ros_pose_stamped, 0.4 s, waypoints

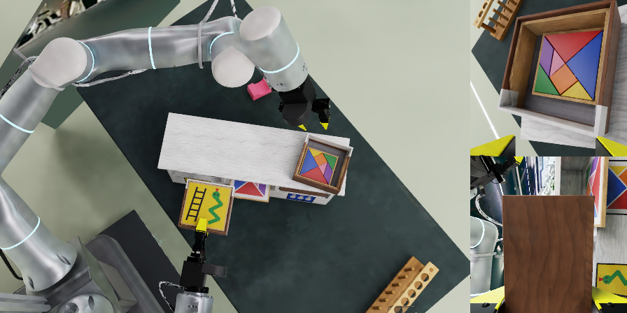R 418 -86 156, 71 70 3, 4 1 -100, 46. L 815 -55 255, 16 -52 -84, -62 61 -50, 50. Camera 362 -313 1533, 17 23 -96, 81 -59 0
right_pose: {position: {x: 0.4176, y: -0.0861, z: 0.1564}, orientation: {x: -0.645, y: 0.260, z: -0.286, w: 0.660}}
right_gripper: {position: 0.0460}
left_pose: {position: {x: 0.8150, y: -0.0553, z: 0.2547}, orientation: {x: 0.338, y: -0.897, z: 0.283, w: 0.017}}
left_gripper: {position: 0.0501}

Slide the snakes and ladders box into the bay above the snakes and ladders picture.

right_pose: {position: {x: 0.3843, y: -0.0485, z: 0.1136}, orientation: {x: -0.654, y: 0.269, z: -0.269, w: 0.654}}
right_gripper: {position: 0.0000}
left_pose: {position: {x: 0.8149, y: -0.0555, z: 0.2549}, orientation: {x: 0.338, y: -0.897, z: 0.284, w: 0.017}}
left_gripper: {position: 0.0499}
